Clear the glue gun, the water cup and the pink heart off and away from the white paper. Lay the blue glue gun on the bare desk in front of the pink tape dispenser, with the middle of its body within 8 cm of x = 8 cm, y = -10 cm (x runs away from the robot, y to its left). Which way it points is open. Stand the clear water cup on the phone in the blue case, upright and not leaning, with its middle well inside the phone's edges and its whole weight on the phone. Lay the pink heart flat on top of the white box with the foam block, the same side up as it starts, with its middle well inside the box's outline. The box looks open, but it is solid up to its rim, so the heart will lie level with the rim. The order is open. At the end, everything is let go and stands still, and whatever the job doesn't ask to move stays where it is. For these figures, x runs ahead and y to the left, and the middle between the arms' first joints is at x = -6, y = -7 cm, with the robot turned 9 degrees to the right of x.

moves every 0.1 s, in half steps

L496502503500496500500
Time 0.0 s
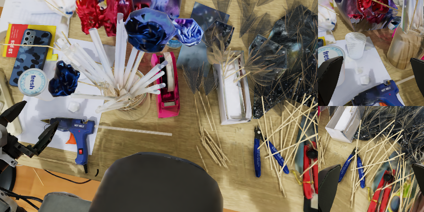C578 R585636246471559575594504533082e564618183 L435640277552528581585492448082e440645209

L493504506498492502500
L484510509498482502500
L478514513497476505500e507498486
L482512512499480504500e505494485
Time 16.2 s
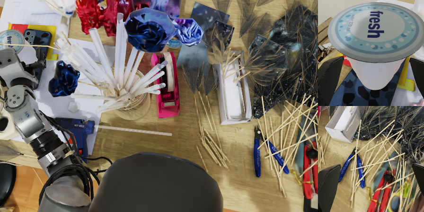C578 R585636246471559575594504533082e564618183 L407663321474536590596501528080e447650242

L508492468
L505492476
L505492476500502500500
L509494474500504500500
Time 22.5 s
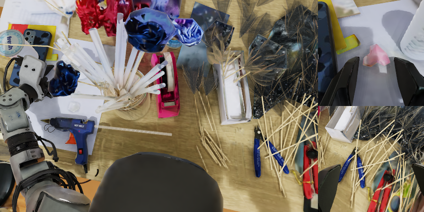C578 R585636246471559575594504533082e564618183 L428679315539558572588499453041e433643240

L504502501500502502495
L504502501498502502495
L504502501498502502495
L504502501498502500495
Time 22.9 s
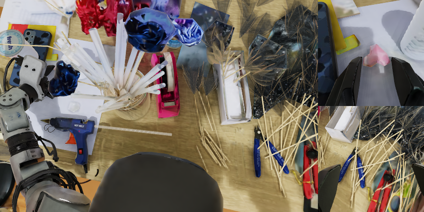C578 R585636246471559575594504533082e564618183 L428679315539558571588499453034e433643240

L504502501498500500495
L504502501500500500495
L504502501500502502495
L504502501500502502495
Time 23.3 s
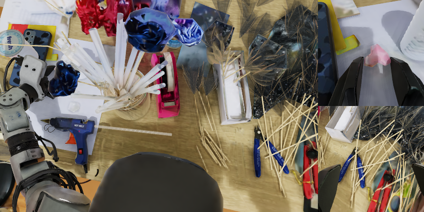C578 R585636246471559575594504533082e564618183 L428679315539558572588499453031e433643240

L504502501498502500495
L502494498498500500508
L501488496
L499476494
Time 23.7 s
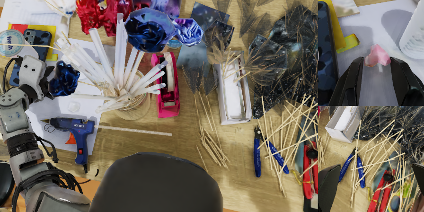C578 R585636246471559575594504533082e564618183 L428678314538559571589499454031e433643239

L497468495
L496464493
L499472496
L499476496
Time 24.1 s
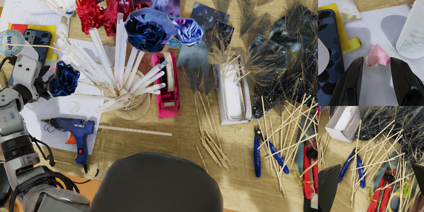C578 R585636246471559575594504533082e564618183 L427673313538559571589499454031e431643237

L499478496
L498484498
L500490500
L500496502
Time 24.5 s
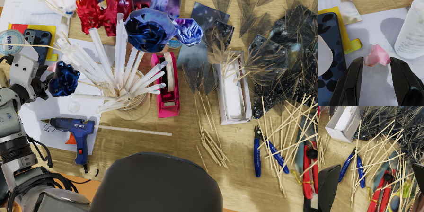C578 R585636246471559575594504533082e564618183 L426671312538559571589499454031e431642237

L502496502
L502496502
hold
hold
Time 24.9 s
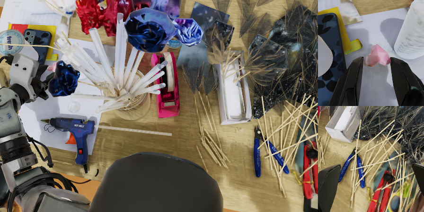C578 R585636246471559575594504533082e564618183 L426671312538559571589499454031e431642237

hold
L503496495500506500500
L506496489500510502500
L510494480502516502500
L513492475502520502500
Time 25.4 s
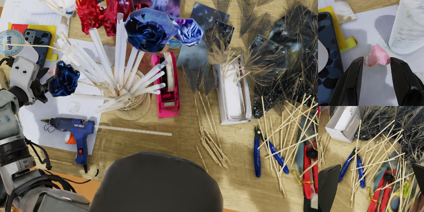C578 R585636246471559575594504533082e564618183 L428671309542560568585499448031e430642235

L515490474502522502500
L515490474503522504500
L517490472503522504500
L514490471503522504500
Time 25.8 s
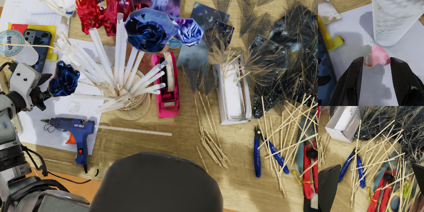C578 R585636246471559575594504533082e564618183 L430670305549560563579501439031e428641232

L514488471502522502500
L511490482502516502500
L511492482502516502500
L512492477502518502500
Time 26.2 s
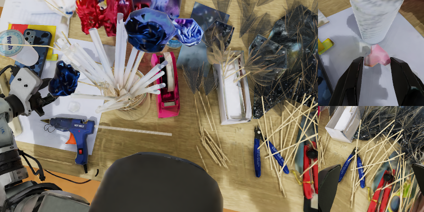C578 R585636246471559575594504533082e564618183 L433668300556560557570502429031e427640229

L513492471502522502500
L513490471502522502500
L508492480502516502500e485484487
L508494480502516502500e483480485
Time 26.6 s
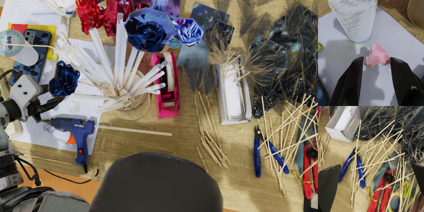C578 R585636246471559575594504533082e564618183 L435667295562561550561503421031e425638227

L515494474500518502500
L516496470500520500500
L516494470502522502500
L514492471502522502500
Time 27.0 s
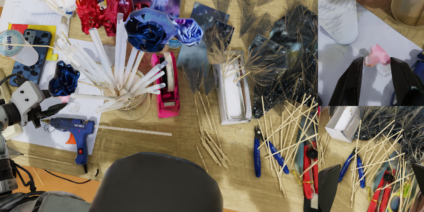C578 R585636246471559575594504533082e564618183 L438666290567561543551504414031e423636225

L512492469502522502500e483476485
L512492469500522502500e481470486
L516494468500522500500
L513496481502514498500
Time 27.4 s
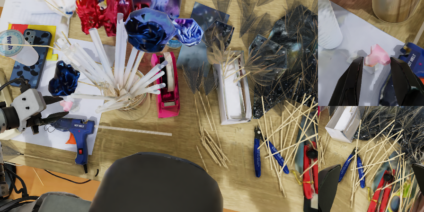C578 R585636246471559575594504533082e564618183 L440665285571562534539505408031e421632223

L510494480502514500500
L509496474500518502500e486472491
L510494467500520502500e482466489
L514494469502522500500
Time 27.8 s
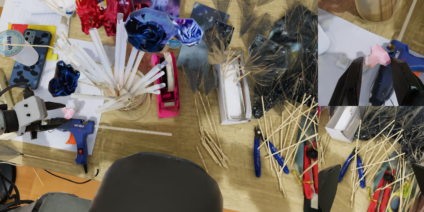C578 R585636246471559575594504533082e564618183 L441664280573563526529505404031e419628221

L513496481502512498500
L513494481500512500500
L513496475498514500500e489472494
L514494471498516500500e486466493
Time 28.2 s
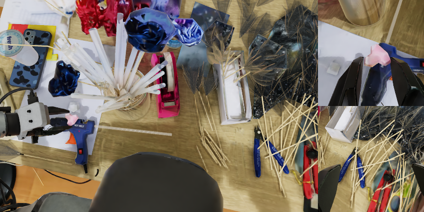C578 R585636246471559575594504533082e564618183 L444663276575563519520506402031e418626220

L517494472500516500500
L522494479499510496500
L525496481495504497500
L527498482493500497500e493476493
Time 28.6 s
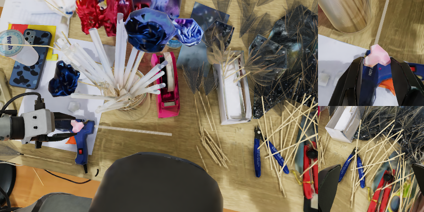C578 R585636246471559575594504533082e564618183 L449662271577563511511504401031e417622219

L527500482491500498500e493474493
L527498484493500495500
L520498490495498495500
L520500490493496495500
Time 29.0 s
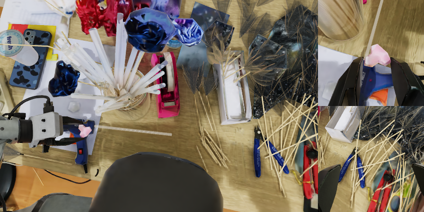C578 R585636246471559575594504533082e564618183 L453661268578562508510500400031e416619218

L522502489491494496500
L526502489489492496500
L528502488489492496500
L530502488489492496500
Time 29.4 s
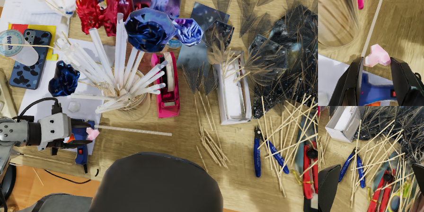C578 R585636246471559575594504533082e564618183 L459661266579560507513495401031e416618217

L530502488489492496500
L524502489491492496500
L523502491489492496500
L525504491489492496500
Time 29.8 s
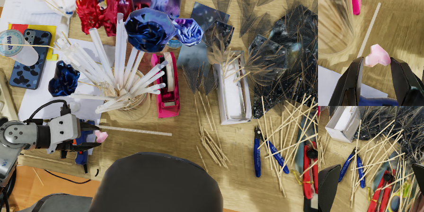C578 R585636246471559575594504533082e564618183 L464661265580559506515489402031e416618217

L528504488487492496500
L530502488489492494500
L530502488489492494500
L530504488489492494500
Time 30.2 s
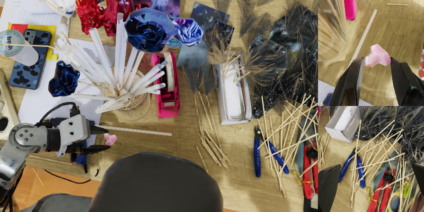C578 R585636246471559575594504533082e564618183 L469661263582557506518483403031e416618217

L522504489491494496500
L522504489491494498500
L525502491489494498500
L530502488487492496500
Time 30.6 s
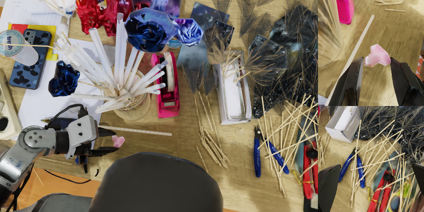C578 R585636246471559575594504533082e564618183 L473661262583556506521480404031e416618218

L530504488487492495500
L530504486487492495500
L530504488489492494500
L528504486489494496500
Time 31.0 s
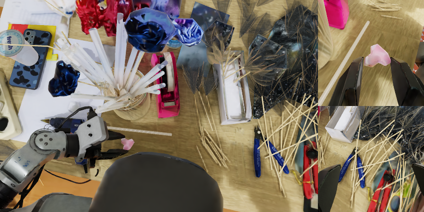C578 R585636246471559575594504533082e564618183 L479661260584554506523473406031e416620219

L528502488489494496500
L530502488489494496500
L530502488489494496500
L532504485489494494500
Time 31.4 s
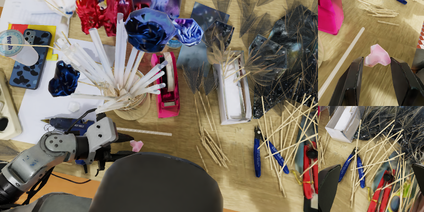C578 R585636246471559575594504533082e564618183 L485661259585552506525469408031e416622221

L532504485487494495500
L532504487487494495500e503512514
L528504486489496496500
L528502486489496496500
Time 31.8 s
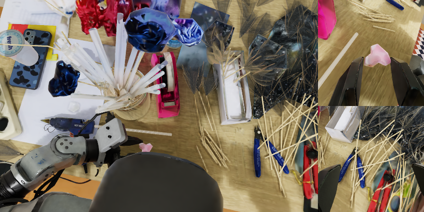C578 R585636246471559575594504533082e564618183 L490661257586550505526464411031e417625224

L531502490491496496500
L533500489491496494500
L534502487489496494500
L534502487489498494500
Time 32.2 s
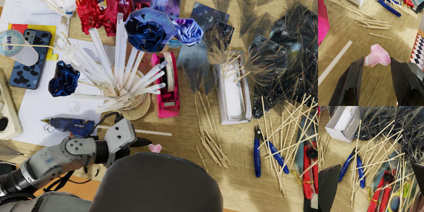C578 R585636246471559575594504533082e564618183 L496660257588547505527460412031e419629226

L534502487489498496500
L528504486491498496500
L528502486491498496500
L531502490491498496500e513518516
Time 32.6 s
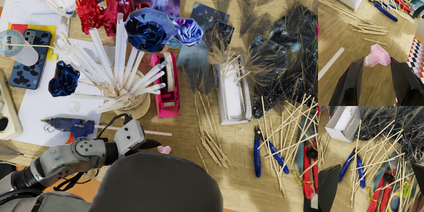C578 R585636246471559575594504533082e564618183 L501660256589545505527457414031e422633228

L535500491493498495500e514520520
L535502489491498496500
L535502491491498496500
L533502489491498496500
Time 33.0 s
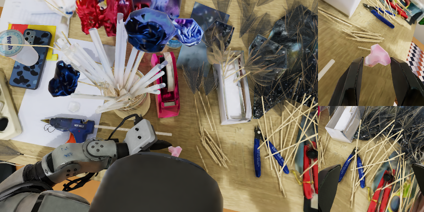C578 R585636246471559575594504533082e564618183 L507659255590543505526454415031e425637232

L523504491491498498500
L522504496496500499500
L527502503
L531502504500500500500
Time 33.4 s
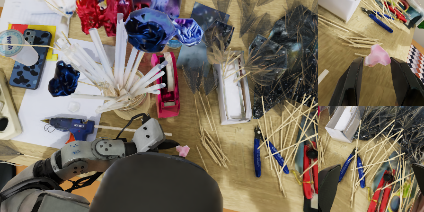C578 R585636246471559575594504533082e564618183 L512658256591541505526454415031e429641234

L531504504
L531504504498498502500
L531502504
L530502506503500504500
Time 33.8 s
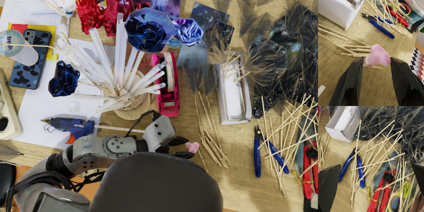C578 R585636246471559575594504533082e564618183 L517658258591542507527455415031e434644238

L527502511505500503500
L527502513507500505500
L526504517507500505500
L526502517507500507500
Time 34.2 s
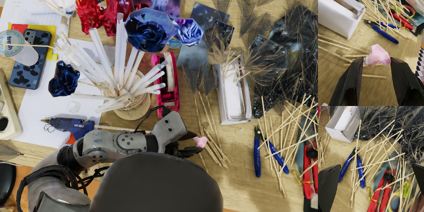C578 R585636246471559575594504533082e564618183 L522657262590543509528460413031e439646243

L526504517507498507500
L523502512505500505500
L523502512505500505500
L524502518507500505500
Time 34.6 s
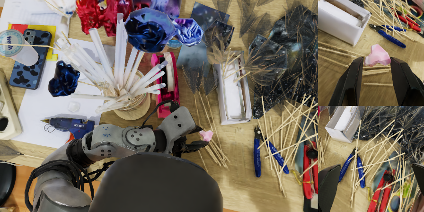C578 R585636246471559575594504533082e564618183 L525657265588546512530466411031e444647247

L526500519509500504500
L527502521511500506500
L527500521511500506500
L527500521509500506500
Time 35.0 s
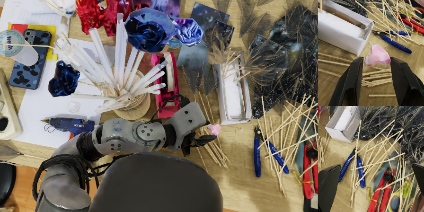C578 R585636246471559575594504533082e564618183 L530656269587547515531472409031e449646251

L520502516507500505500
L520500516507500505500
L524498518509500504500
L529496521511500504500
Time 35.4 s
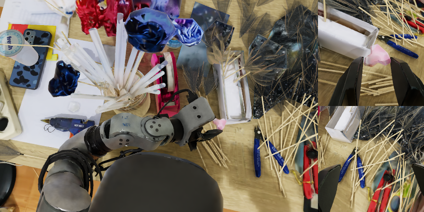C578 R585636246471559575594504533082e564618183 L533656272586548517531477408031e453645254

L527500523511498506500
L527500525511498506500
L529498523511500506500
L524498520511500506500
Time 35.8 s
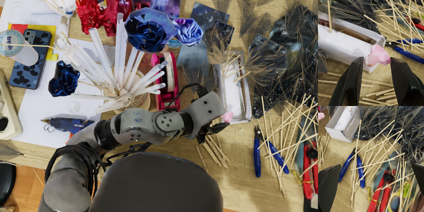C578 R585636246471559575594504533082e564618183 L537656276584550521533484407031e457644257

L524498520511500504500
L525498522511500504500
L529496523511500504500
L528496519511500504500
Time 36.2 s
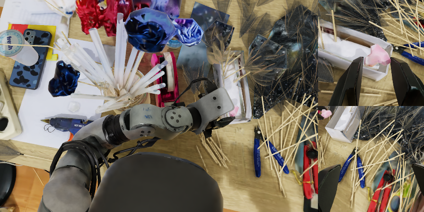C578 R585636246471559575594504533082e564618183 L541656280582551524533490406031e461642260

L524496518511500502500
L522496516511500502500
L521494514509500502500
L521496512508500500500
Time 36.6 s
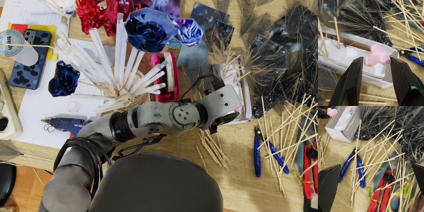C578 R585636246471559575594504533082e564618183 L543656283581552526534495406031e463641261

L518498511508500500500
L518498511508500500500
L518496509506502501500
L516498509506502501500
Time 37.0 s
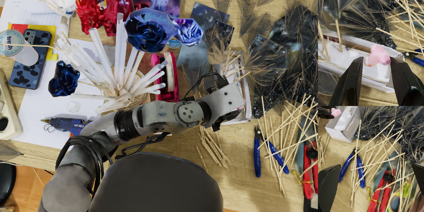C578 R585636246471559575594504533082e564618183 L545658284580553528534498406031e465640262

L513496505
L513496504
L511498502
L510500500
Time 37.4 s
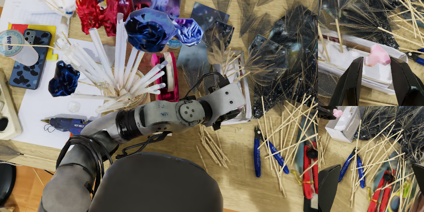C578 R585636246471559575594504533082e564618183 L545659285580553528534499406031e465640262

L510502500
L508504500
L508504500
L508504500
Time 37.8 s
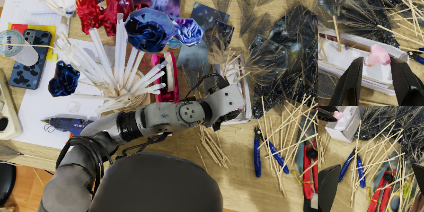C578 R585636246471559575594504533082e564618183 L546661285580553528534499406031e465640261

L506504501
L506500501
L508498500
L508496500
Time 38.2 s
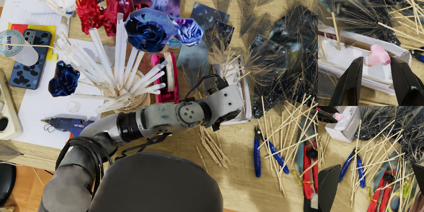C578 R585636246471559575594504533082e564618183 L545662285580553528534499406031e465641261

L508496500
L508494498504500497514
L508494498504500497511
L508492498504502497505
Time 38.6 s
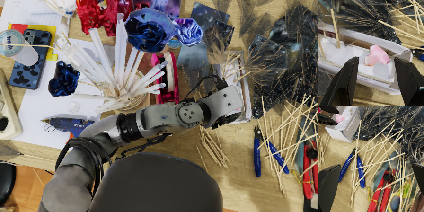C578 R585636246471559575594504533082e564618183 L545663285580553528534498406042e465641261

L510490500
L508490500
L508490500
L508490500
L508490500
L508490500
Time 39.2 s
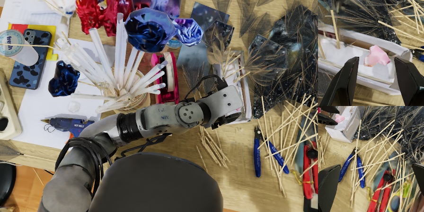C578 R585636246471559575594504533082e564618183 L545662285580552528534499406042e464641261

L508490500
L506494501
L504496499
hold
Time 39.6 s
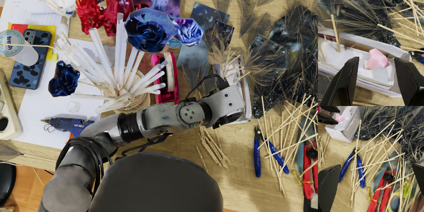C578 R585636246471559575594504533082e564618183 L546662285581552528533500406042e465641261

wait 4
L500494500
L498490498
L493480493
L486474493
L487478495
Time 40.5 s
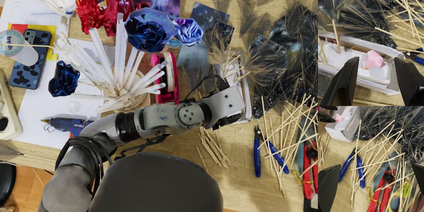C578 R585636246471559575594504533082e564618183 L545658284581551528533500405042e464641261

L484486489502504502500
L480492482502506502500
L477494476504508501500
L481496475502508500500
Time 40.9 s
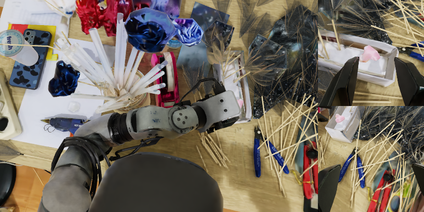C578 R585636246471559575594504533082e564618183 L542656281582551527529503404042e461641261

L481498475502510502500
L480506471502512502500
L480508469502512502500
L480508469504512501500
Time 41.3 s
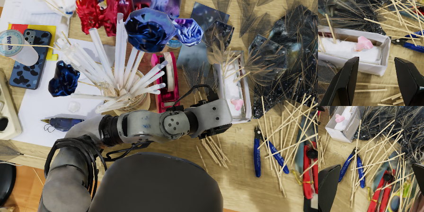C578 R585636246471559575594504533082e564618183 L538657277583551523524506403042e457641261

L480506471504510499500
L478508472504510499500
L485504478504508499500
L485504478504508501500
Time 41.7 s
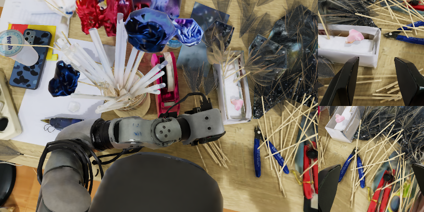C578 R585636246471559575594504533082e564618183 L535658273584550520518509402042e452641260

L483506477504508501500
L478510474504510501500
L478508472504512499500
L480508471504512499500
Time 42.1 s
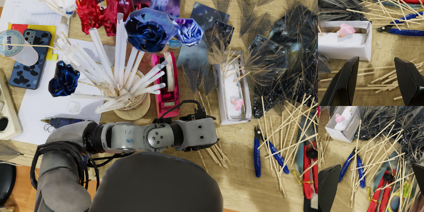C578 R585636246471559575594504533082e564618183 L532659268585550516512512401042e448641259

L480508471504510501500
L483506475504508501500
L479508478502510502500
L475510478502510502500
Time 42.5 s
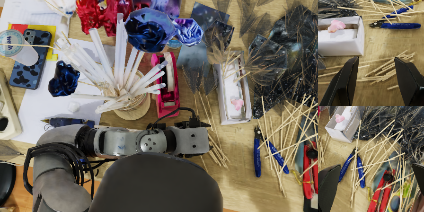C578 R585636246471559575594504533082e564618183 L528660264585551513506514401042e444640257

L473510479502510502500
L475508476502510502500
L473508477503510504500
L473508477501510504500
